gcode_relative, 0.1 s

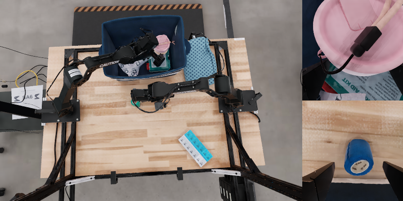R 63 -41 66, 27 1 -96, -10 99 -1, 72. L 299 -57 106, 46 -55 -70, -77 -64 0, 80. Camera -167 -6 1041, 19 -1 -98, -6 -100 0

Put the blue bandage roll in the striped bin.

T1 G91 G1 X2.9 Y0.0 Z-8.1 A0.0 B0.0 C0.0 S72.6
T2 G91 G1 X-8.5 Y12.3 Z16.7 A-1.4 B2.8 C1.6 S79.8
